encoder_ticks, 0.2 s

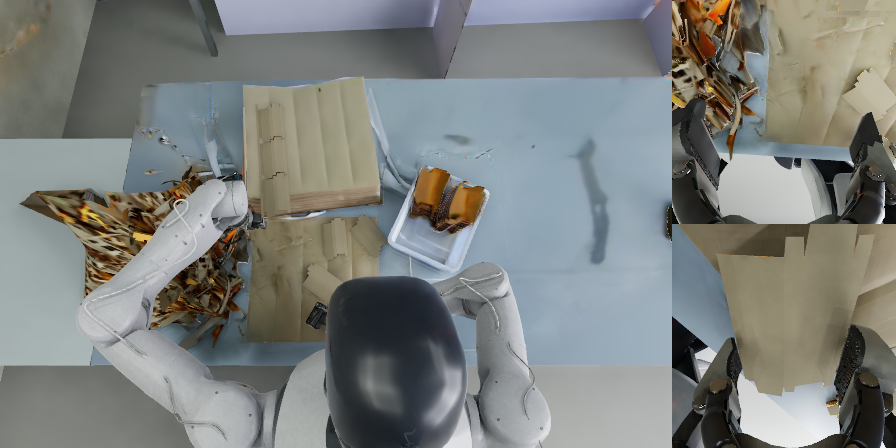R joints -16 -79 -22 -106 -20 43 67, 198 25 45, 4 4 -100, 88 -48 2, 76. L joints -10 -33 9 -92 -10 40 -72, 456 314 237, 9 2 -100, 12 -99 -1, 100. Camera 72 52 1338, 34 1 -94, 0 -100 -1
1861,1154,1796,838,1821,2542,2814,76,1933,1672,2152,1000,1939,2508,1224,100

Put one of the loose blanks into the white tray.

1874,1158,1803,822,1823,2546,2820,70,1933,1672,2152,1000,1939,2508,1224,100
